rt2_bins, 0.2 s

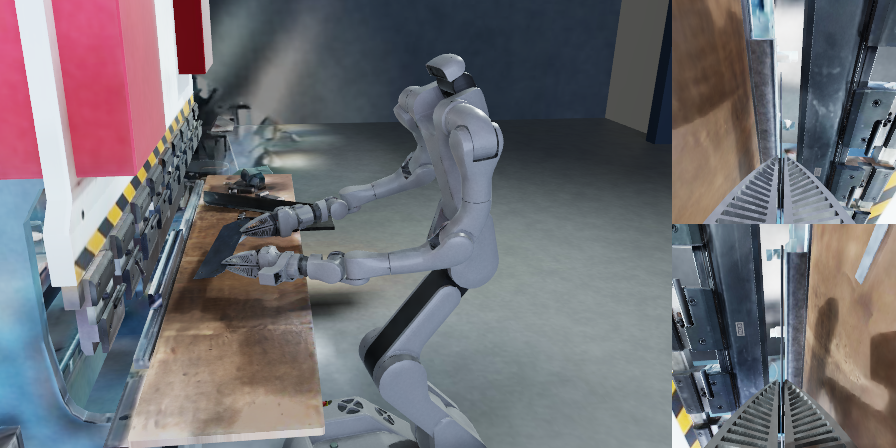R 386 -345 81, 97 21 -10, -10 3 -99, 2. L 469 -97 80, 82 -56 -10, 10 -3 99, 3. Base. Camera 611 1669 838, -24 -91 -34, -97 26 0

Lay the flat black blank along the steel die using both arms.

0 128 128 128 128 128 128 255 128 128 128 128 128 128 255 134 124 129
